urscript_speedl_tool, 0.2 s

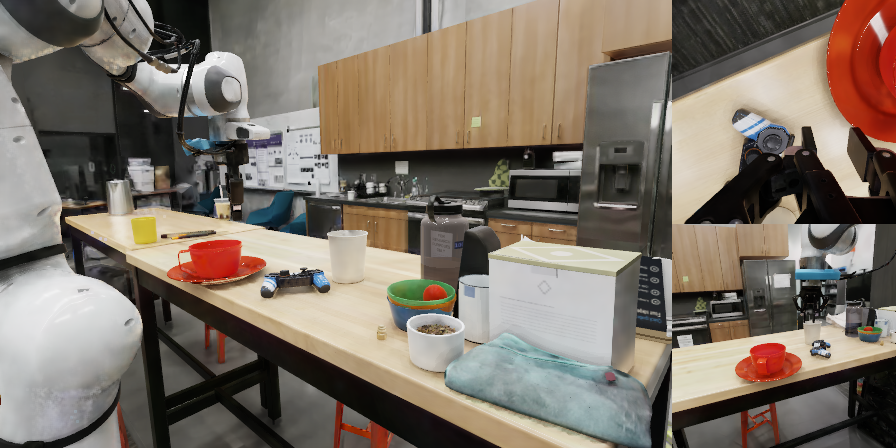R -235 111 912, -3 100 7, -34 -8 94, 31. Camera 294, -1 15 99, 100 4 0

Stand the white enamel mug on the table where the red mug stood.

speedl(in_tool([-0.075, -0.126, -0.012, 0.03, 0.00, -0.15]), a=5)
rq_move(165)
